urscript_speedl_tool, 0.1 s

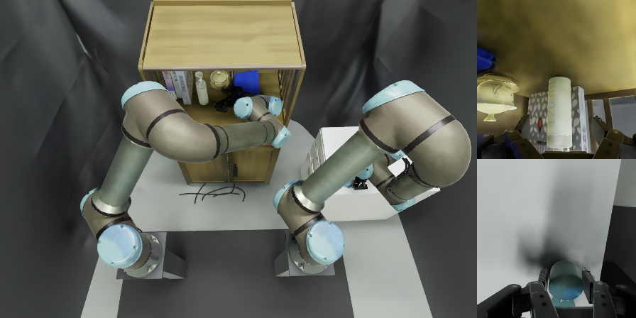R 518 1146 470, -17 99 -2, 11 0 -99, 45. L -92 935 796, -75 42 51, -56 0 -83, 78. Camera 1168, 0 89 46, 100 0 0

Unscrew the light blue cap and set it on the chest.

speedl(in_tool([-0.004, 0.000, -0.021, 0.00, 0.00, 0.00]), a=5) # right
rq_move(76) # right
speedl(in_tool([0.003, 0.005, 0.219, 0.00, 0.00, 0.00]), a=5) # left
rq_move(31) # left
